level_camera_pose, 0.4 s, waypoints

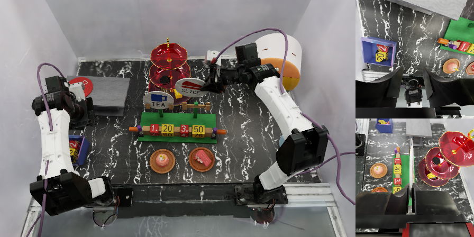R 75 663 526, -91 39 15, 12 -10 99, 4. L -352 739 414, 1 91 42, 98 -9 19, 45. Camera 940, -2 86 51, 100 2 0
R519666381409539515512490599004 L412685353501591542598491519045

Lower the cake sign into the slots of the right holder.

R523675383412547509504487599000 L408684354493589545599500515045
